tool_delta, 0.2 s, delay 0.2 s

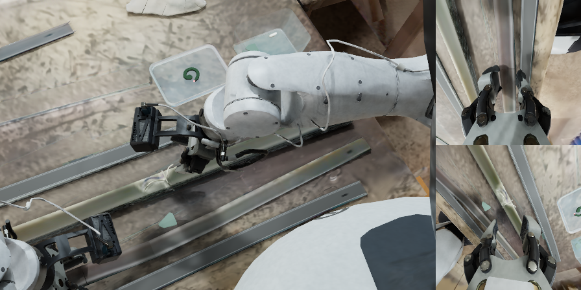R 20 743 344, -37 93 2, 4 -1 100, 50. L -147 792 136, 30 94 14, 40 1 -92, 32. Camera 859, 10 89 44, 99 -11 0

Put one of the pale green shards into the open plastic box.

R501453513508499481501 L491519531499501500490
